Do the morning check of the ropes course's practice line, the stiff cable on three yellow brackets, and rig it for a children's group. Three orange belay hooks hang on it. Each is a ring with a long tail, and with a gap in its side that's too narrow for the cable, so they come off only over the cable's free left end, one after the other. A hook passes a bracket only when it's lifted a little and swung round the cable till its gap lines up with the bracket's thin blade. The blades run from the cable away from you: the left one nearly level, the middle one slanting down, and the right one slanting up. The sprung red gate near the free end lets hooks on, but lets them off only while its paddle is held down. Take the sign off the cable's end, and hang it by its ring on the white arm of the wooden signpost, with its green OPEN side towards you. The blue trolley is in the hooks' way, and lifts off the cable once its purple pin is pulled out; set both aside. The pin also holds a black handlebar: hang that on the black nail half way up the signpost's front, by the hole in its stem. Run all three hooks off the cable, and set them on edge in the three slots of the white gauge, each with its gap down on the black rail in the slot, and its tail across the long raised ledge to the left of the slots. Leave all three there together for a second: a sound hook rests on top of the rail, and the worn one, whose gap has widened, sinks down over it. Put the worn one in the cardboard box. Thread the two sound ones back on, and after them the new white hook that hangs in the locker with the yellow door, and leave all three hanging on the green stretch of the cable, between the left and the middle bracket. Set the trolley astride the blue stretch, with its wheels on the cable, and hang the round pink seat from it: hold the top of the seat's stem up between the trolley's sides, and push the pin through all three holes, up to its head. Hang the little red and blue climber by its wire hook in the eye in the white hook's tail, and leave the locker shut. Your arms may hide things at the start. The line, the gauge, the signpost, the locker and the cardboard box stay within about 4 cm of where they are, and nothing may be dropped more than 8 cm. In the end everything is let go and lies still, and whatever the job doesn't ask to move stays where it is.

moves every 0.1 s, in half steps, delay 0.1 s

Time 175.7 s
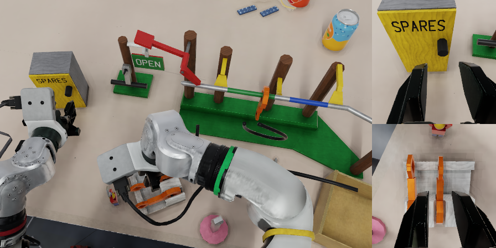C562 R480647303474596488463501593024e526598280 L437640341498544590600499503032e425639266

hold
hold
hold
R500516500
R500528500502502502500
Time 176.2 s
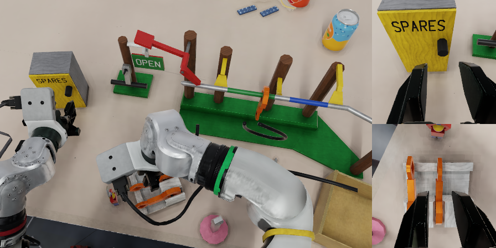C562 R479648303472595488463501593024e526599280 L437640341498544590600499503032e425639266

R500534502
R502530502
R500524502
R502520502
